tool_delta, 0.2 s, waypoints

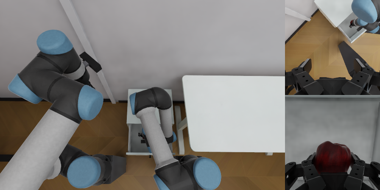R 39 1347 202, 0 100 0, -100 0 0, 61. L -231 582 279, 1 100 -2, 73 -2 -68, 85. Camera 983, 1 91 41, 100 -1 0

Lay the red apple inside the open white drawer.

R502500572500500500461 L500500500
